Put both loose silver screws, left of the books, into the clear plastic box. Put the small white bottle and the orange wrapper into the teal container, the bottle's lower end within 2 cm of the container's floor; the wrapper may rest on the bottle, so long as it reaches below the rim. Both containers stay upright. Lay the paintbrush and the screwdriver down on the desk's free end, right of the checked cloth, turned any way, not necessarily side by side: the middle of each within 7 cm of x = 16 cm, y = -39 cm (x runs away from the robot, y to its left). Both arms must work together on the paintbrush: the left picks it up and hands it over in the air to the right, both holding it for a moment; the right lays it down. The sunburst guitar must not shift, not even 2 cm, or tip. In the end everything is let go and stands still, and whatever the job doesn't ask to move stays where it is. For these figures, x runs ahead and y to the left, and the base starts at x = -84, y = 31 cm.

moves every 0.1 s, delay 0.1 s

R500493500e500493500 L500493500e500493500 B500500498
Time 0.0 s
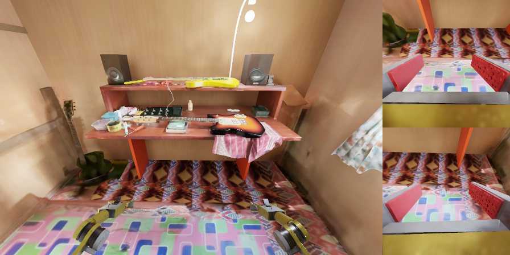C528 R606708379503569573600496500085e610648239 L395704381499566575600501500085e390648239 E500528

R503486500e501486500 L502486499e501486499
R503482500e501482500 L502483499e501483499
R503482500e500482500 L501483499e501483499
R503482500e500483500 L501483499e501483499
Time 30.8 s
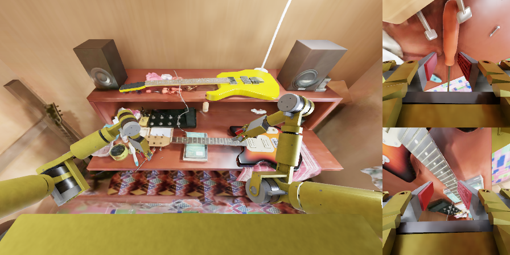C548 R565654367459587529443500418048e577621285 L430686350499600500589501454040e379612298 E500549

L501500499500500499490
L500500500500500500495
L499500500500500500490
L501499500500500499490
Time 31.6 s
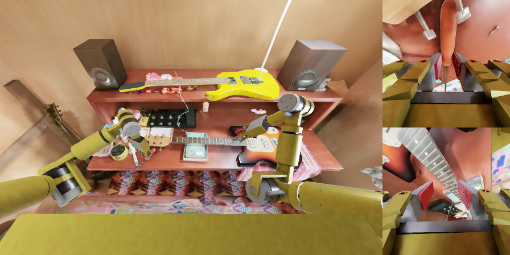C548 R565654367459587529443500418048e577621285 L430686350500600500589500453022e379613297 E500549

L500499500500500500495
L500499500500500500505
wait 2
L500499498
L500498496
Re517506499 L500499484
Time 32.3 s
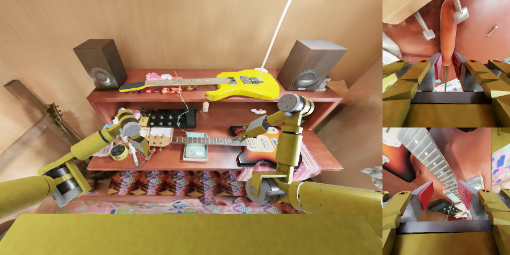C548 R565654367459587529443500418048e578621285 L431686349500600500588500453022e379614297 E500549

Re522508499 L500500474
R503501500 L500498473
L500494475e499514485
Re524507499 L500478487e504506495
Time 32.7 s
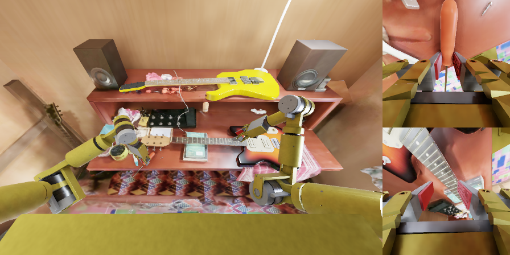C548 R565654368459587529443501418048e582623285 L430684339499600500589500454022e377617293 E500549

Re530509498 L501463497
R495501496 L502456502501499500500
R485498494 L503454503501497500500
R467495489e507507494 L510465505501489499500
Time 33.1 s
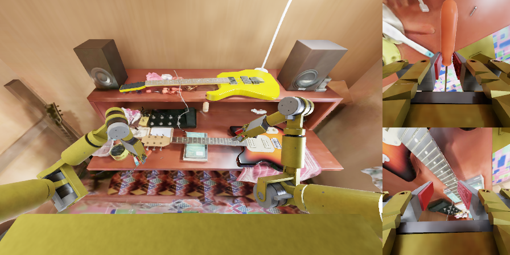C549 R563653366459587529443501418048e585624283 L430669336499600499589501455022e379615294 E500549

R454494485499498501500e505508493 L515475507501482500500
R449495481499496500500 L520484507500476500500
R446494480 L525490509500472499500
R444494479500498501500e494504493 L527494509500470500500
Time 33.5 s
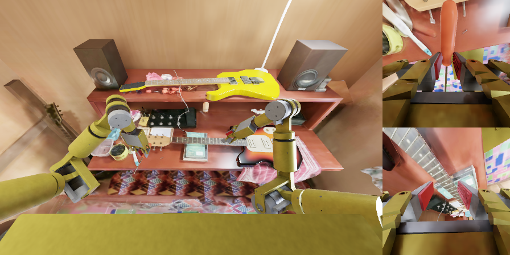C549 R546650361459587529444501417048e581625281 L437659339499600500599501485022e390613299 E500549

R444495478499497501500e500504496 L528497509500468500500
R446497477499497501500 L529498509500467500500
R444496476499497501500 L528498509500468500500
R443497475498497501500 L528497509500468499500
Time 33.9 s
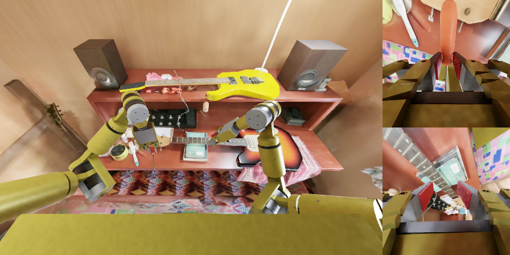C549 R524646354458586529445501416048e574625279 L449658343499600500593501536022e405612300 E500549

R439495474499497501500e503496510 L529497509500468499500
R438494473499496501500e503493514 L528497508500469500500e521487506
R445498473498496500500 L526497508500470500500e516485508
R450501473497498500500 L516498507500479501500
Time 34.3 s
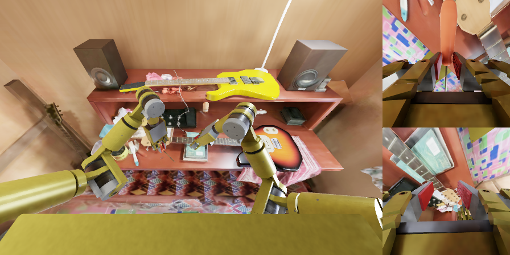C549 R501643348457586528447501415048e571621283 L461657347500600500564500577022e417609301 E500549

R447499471498497501500e503484521 L511499503500488500500
R459499475498497501500e504486518 L506499501500495500500e493493507
R479508481497498499500 Le485492510
R492511485497499499500 L497499502
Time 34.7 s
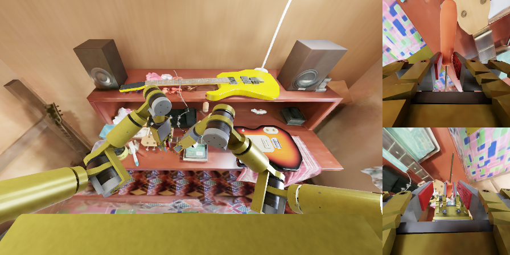C549 R483639342456586528449502414048e570615290 L465657348500600499551501586022e419605303 E500549

R494508485497499501500e507501503
R494507485496499501500e507501503
R501512487496499499500
R501513487497500499500
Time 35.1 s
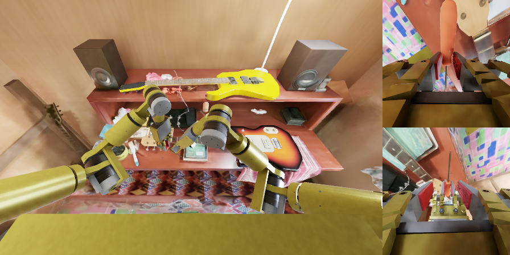C549 R481639342456585528450502414048e570614291 L465656349499600500551501586022e417604304 E500549

R501513488497500499500
R501509492
R501505495
R500502497
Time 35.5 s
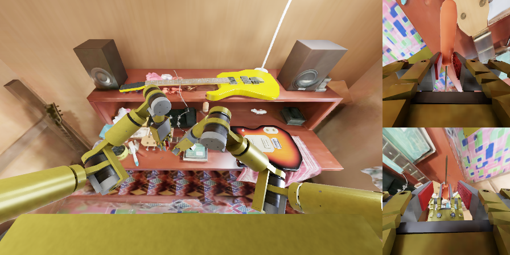C549 R481641339456586526450500413048e570614291 L465656349499600500551501586022e417604304 E500549

R500502499
hold
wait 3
R498503501
R497506503
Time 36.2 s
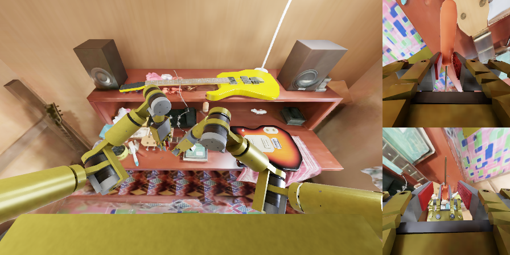C549 R481641339456586525450500413048e571614291 L465656349499600500551501586022e417604304 E500549

R493514506e510497508
R490520509e511496509
R491522512
R489523511
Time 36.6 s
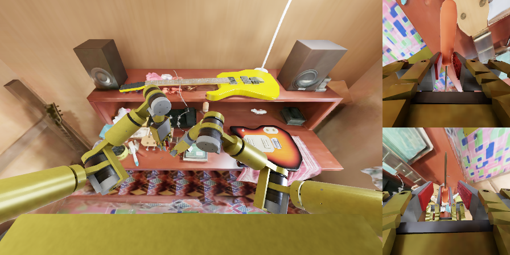C549 R477648342456586525450499414048e573614293 L465656349499600500551501586022e417604304 E500549

R491519508
R494514505
R496508502
R498505501e504498504
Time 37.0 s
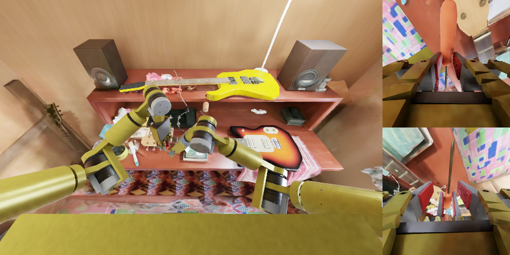C549 R474656345457587525450500414048e573614293 L465656349499600500551501586022e417604304 E500549

R498502501500500501491e505498504
R501500501500500500491
R501500500500500500483
R500500500500500500483
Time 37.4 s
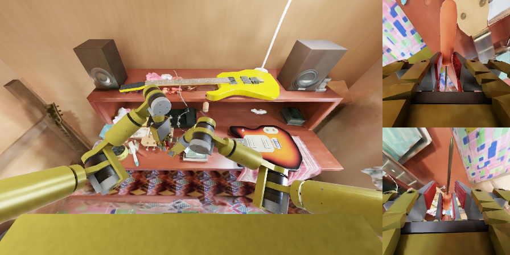C549 R473657345456586525450499413036e573613293 L465656349499600500551501586022e417604304 E500549

R500500500500500500483
R500500500500500500484
R500500500500500500487
R500500500500500500490
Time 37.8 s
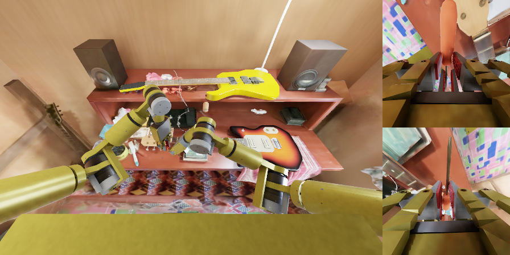C549 R473657345456586525450499413013e574613293 L465656349500600500550500586022e417604304 E500549

R500500500500499500495
hold
hold
hold
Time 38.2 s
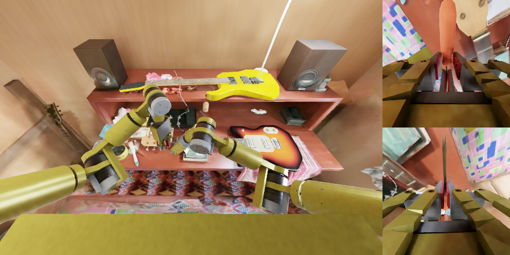C549 R473657345456586524450499413004e573613293 L465656349500600500550500587022e417604304 E500549

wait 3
L500500500500500500518
L500500500500500500518
L500500500500499500514
hold
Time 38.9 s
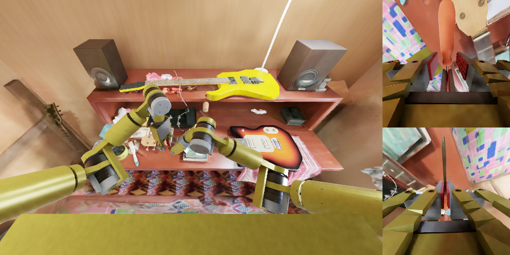C549 R473657345456586524451499413004e574613293 L465656349500600500551500586037e417604304 E500549

hold
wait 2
L500495500
L500490500
L500481500
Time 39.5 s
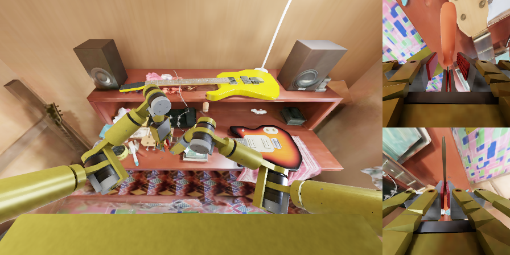C549 R473657345456586524450499413004e574614293 L464655349499600500550501586038e417603305 E500549

L500473500e491480514
R509499503 L501478501e487479515
R518499505500501500496 L498485503
R536500511501503500496 L500493501
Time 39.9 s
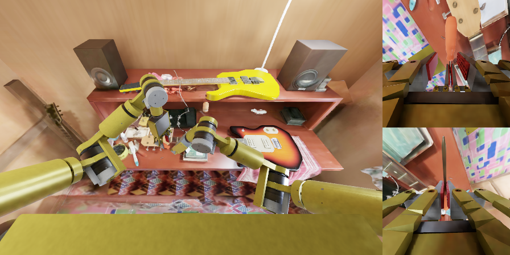C549 R476657346456586525450499413004e576614294 L465646349499600499550501586038e415597309 E500549

R551500516 L501498501
R560501518500503499496 Le487491507
R563500519500504499496 Le485490508
R563500519500503500496 L497499501
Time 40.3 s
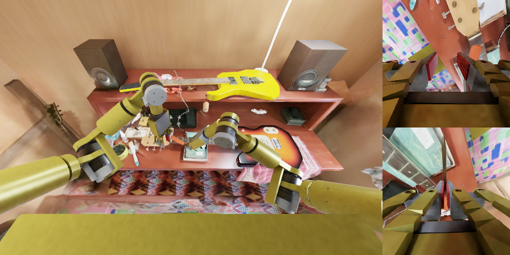C549 R498656353457586527446500416004e591618294 L465645349500600499550501587038e413594311 E500549

R563500519500503500496e535509491
R564500519500504500496e532508489
R563500518500504500496 Le489492506
R563500517500504500496 Le488492506
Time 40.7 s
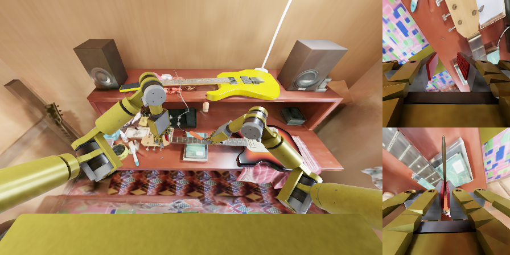C549 R525656361458586529443500418004e607621291 L465645349499600499550501587038e412594311 E500549

R564500516500505500496 L498500501
R564500514500506499496e527503486
R565500513500507499496e524503485
R563499510500508500496
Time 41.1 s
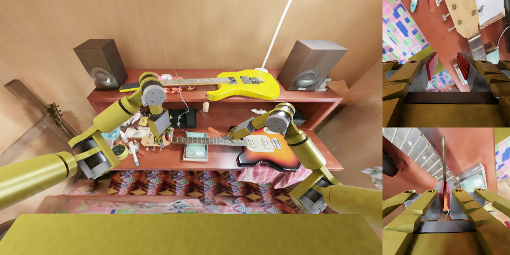C549 R553656367461587532437500423004e622621286 L465645349499600500550501586038e410592312 E500549

R565500509500508500496
R565500507500508500496 L499501500500505500500
R566500506500510500496e518502483 L498502500500509500500e491496503
R566501504500511500496e514503483 L496505500500518500500e488497503
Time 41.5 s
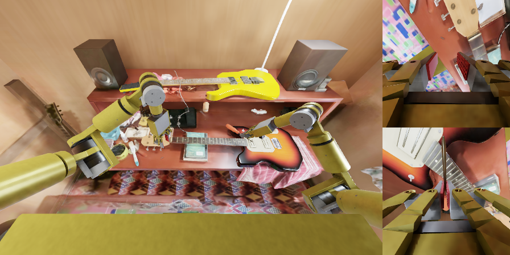C549 R581656371465586536427500431004e633621279 L465646349499600499555501584038e409591313 E500549

R565501503500511500496 L493507500500526500500
R566500502500511499496 L493508499500529500500
R565500502500512500496 L492509499500531500500
R567500502500512500496e510499489 L492509500500531500496
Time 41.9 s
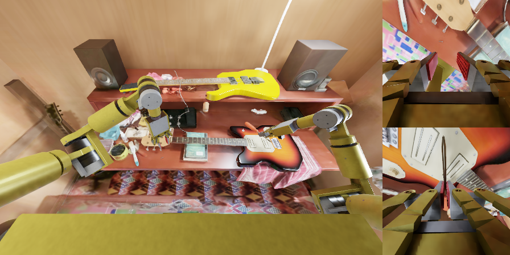C549 R609656372472586542417500444004e641621272 L462649349500600500584500555038e404591313 E500549

R567500501500512499496e507498492 L492508500500531500500e495509496
R564500501500512500496 L492508500500531500495e497512494
R565501501500511500496 L494510498499530500500
R567501500500512500496 L494509498500529500500
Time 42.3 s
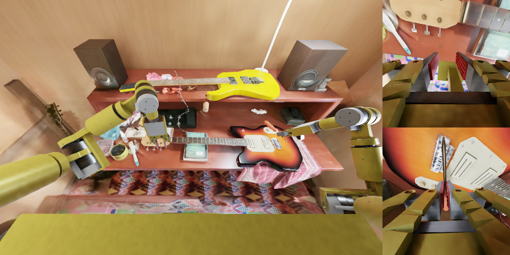C549 R634656373479586546409500458004e645620268 L460652348500600500599500513034e401593313 E500549

R566501499500513500496 L492509500500528500500
R565502499500512500496e507492501 L492510500500530500500e497512494
R566503499499512500496e507490504 L492510500500532500500e499515492
R565503499500513500496 L493511498499531500495
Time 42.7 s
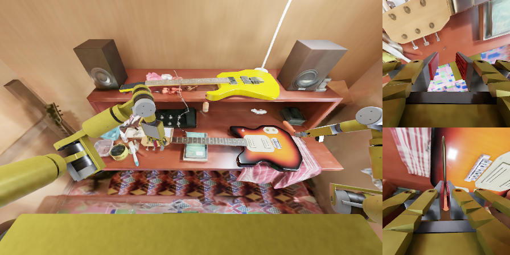C549 R666658372488587549403500477004e651616267 L455657349499600500592501460034e396595311 E500549

R565501498500513500496 L492511498500531500495
R561506497500512500496 L492512500500530500494e494510494
R557509498500510500496 L491514500500528500500e498514492
R541521496500506500496 L492520498499520500500
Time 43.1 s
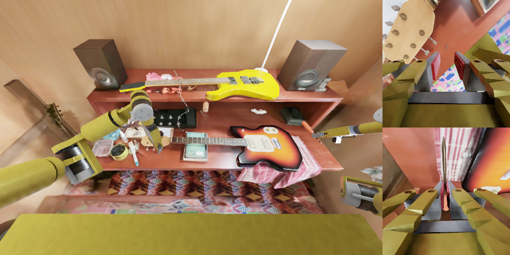C549 R693660372498587550400500496004e656610268 L453662348500600500562500422028e393599310 E500549

R528530496500503500496e499499502 L490524498499513500500
R516526496e497501503 L492522498500507500500e498518488
R507517498 L493519499e504521487
R502508499 L498510498
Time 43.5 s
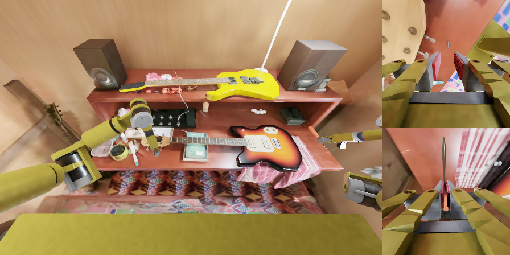C549 R705670370500587550400500500004e657608269 L448671348499600500548501412027e391604306 E500549

R500502500 L500502498
hold
hold
hold
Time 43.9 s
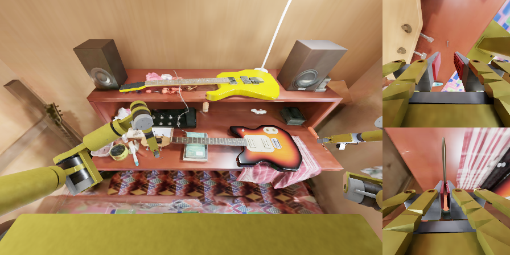C549 R706671370500587550400500501004e657608269 L448672348500600500548500412027e392607304 E500549

L502503501
L504507502
L508514503500498500500
L512519505e519511493
L511519504500498500500e519512491
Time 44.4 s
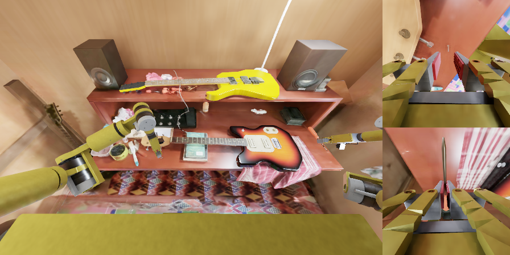C549 R706671370500587550400500501004e657608269 L451677350500600500549501413027e394608304 E500549

L510519502
L505515501
L502511500
L500510500
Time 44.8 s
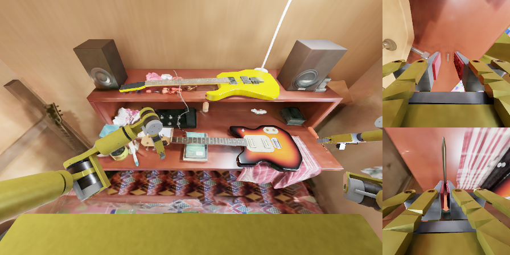C549 R706671370500587550400500501004e657608269 L454684351500600500551500414027e399611301 E500549

L500509499e506507494
L500506499e507507494
L501504499
L500502500499499500495
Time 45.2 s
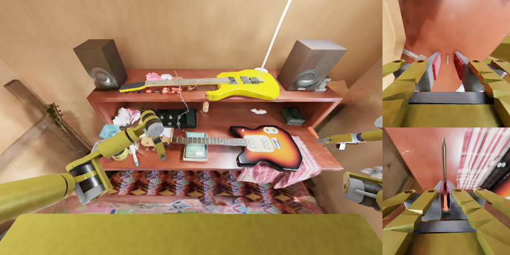C549 R706671370500587550400500501004e657608269 L454687351500600500551500414027e400613300 E500549

L500501499499499500495
L500500500500500500495
L500500500500500500494
L500500500500500500495
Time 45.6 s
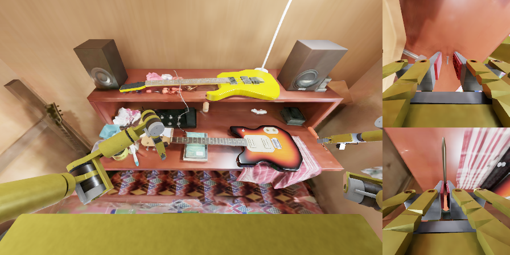C549 R706671370500587550400500501004e657608269 L454687351500600500551500414022e401613300 E500549

L500501499500500500494
L500499499500500500494
L500500499500500500495
L500500500500500500495
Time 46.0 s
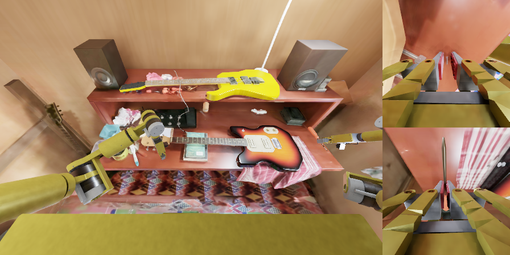C549 R706671370500587550400500501004e657608269 L455687351500600500551500414013e401613300 E500549

L500500500500500500495
L500500500500500500495
L500500500500500500495
hold
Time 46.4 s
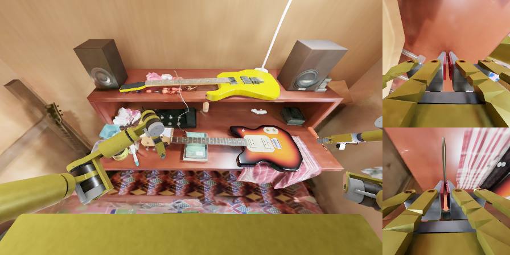C549 R706671370500587550400500501004e657608269 L455687350500600500551500414004e401613300 E500549

hold
hold
L500500500500500500507
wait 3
R500504500 L500493500
R500507499 L500485500
R501516499 L500470501
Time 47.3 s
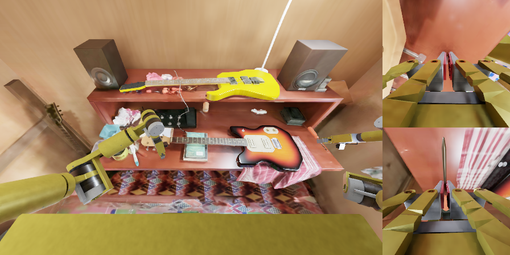C549 R706672370500586550400500500004e657608269 L454685350500600500551500414004e401613300 E500549

R502523499 L500458501
R502522498 L498455502501499500500
R501519499 L495456502501498499500
R500514499 L477469505502492499500
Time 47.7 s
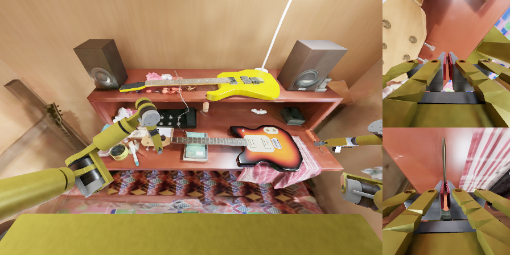C549 R707680370501586550400500501004e656609269 L453668350500600500552500415004e400609303 E500549

R500509499 L461482508503487498500
R500505500 L446493508503483498500
R500503500 L438499509503480498500
R500502500500500500534 L434501509503479497500
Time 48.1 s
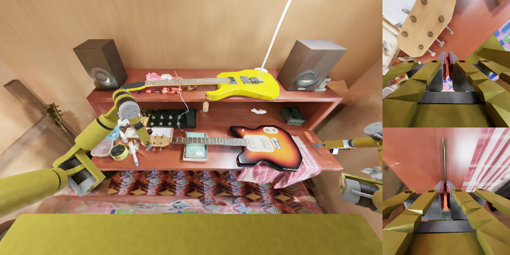C549 R707684370500586550400500501004e655609269 L439661353502600504566501425004e391609302 E500549

R500501500500500500534 L435501509504479497500
R500500500500500500528 L435502508504480498500
R499500500500500500509 L434502508503480498500
L434502509503479498500
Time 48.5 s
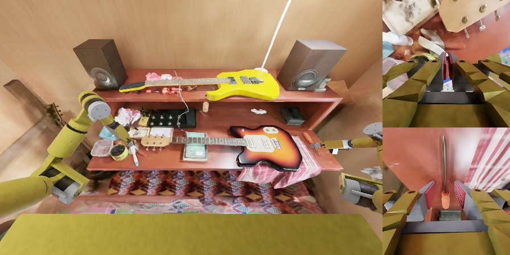C549 R707685370500586550400500500037e655609269 L407661357504599511588501453004e373614292 E500549

L435502509503480498500
R500492499 L435503508503484498500
R500485499 L435505509502488499500
R501470497 L438509509501494500500e480493490
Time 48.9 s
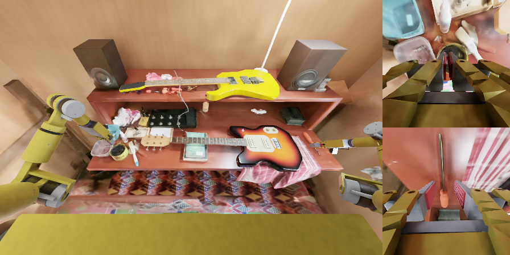C549 R706683370500586550400500500037e656609269 L379662362504598517598500478004e361614284 E500549

R501457496 L441512509
R501454496 L461525507
R501453497 L480537505
R501466498 L492538502
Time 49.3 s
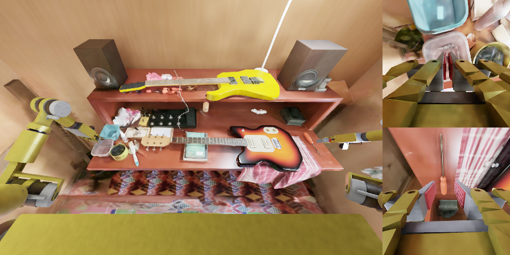C549 R706666368500587550400500500037e658607268 L358671366503598518598500482004e354612280 E500549

R501479499e500496505 L498533500
R500490499e498498505 L501522499
R500498501 L500512498
L500505499499499500515
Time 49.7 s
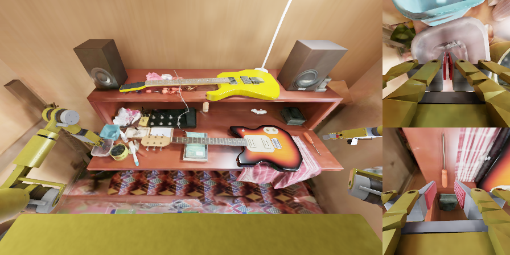C549 R706657367500587550400500500037e659605269 L356682366503598518598500482004e355615278 E500549

L500501500499499500515
L500500501500500500512
hold
hold
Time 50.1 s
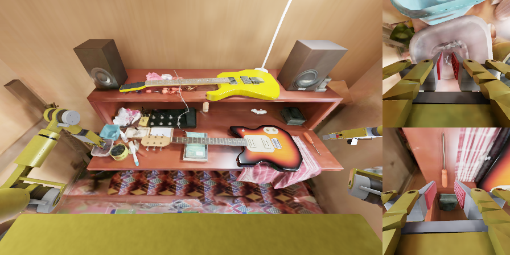C549 R707657367500586550400500500037e659605269 L356683367503598517599500483017e355615278 E500549

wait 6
L500492500
L500484500
L500466501501500500510
L500451501501500500510
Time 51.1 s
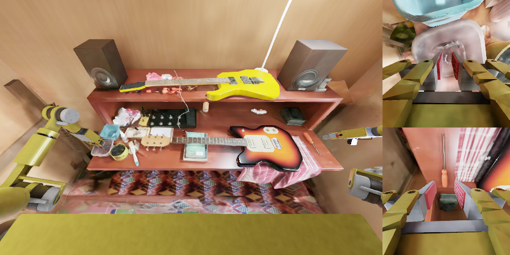C549 R707657367500587550400500500037e659605269 L357679366503599517598500483018e355614280 E500549

L508450506502499500515
L515454510503498500510
L529467516506495499514
L542479521509493499510
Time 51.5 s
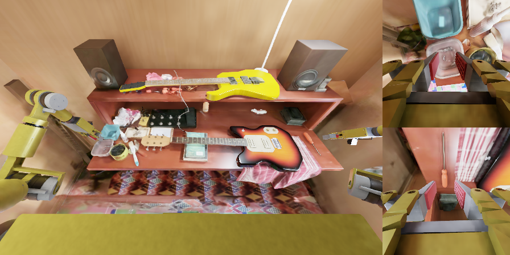C549 R707657367500587550400500500037e659605269 L361659369502598520599500487034e356609285 E500549

L547487521509493499513
L549492522508493499509
L536495515506495499509
L522497509504497500505
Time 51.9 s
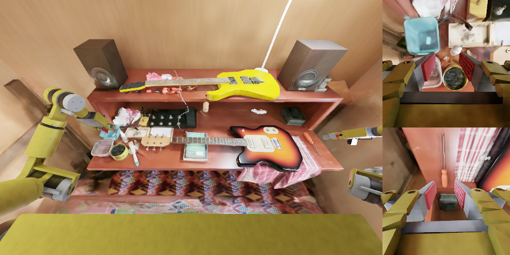C549 R707657367500587550400500500037e659605269 L381654377501595532600500498047e365613289 E500549

L510499504
L502499501
L500500500
hold
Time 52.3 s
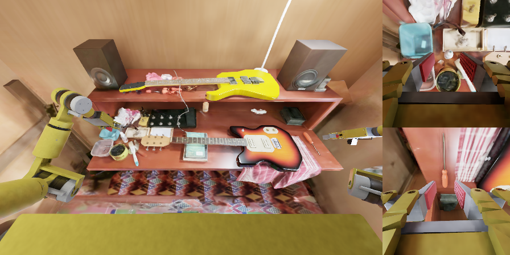C549 R707657367500587550400500500037e659605269 L385653379500594535600501500050e369614289 E500549

L502501498
L505502496
L504512501
L502521507499501499500
L500524507
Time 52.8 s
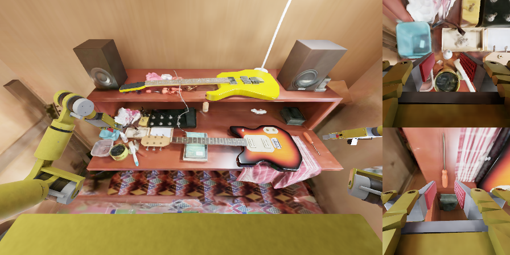C549 R707657367500587550400500500037e659605269 L385656380500594535600500500050e369616288 E500549

L499524507
L500521505
L500519504
L500513502
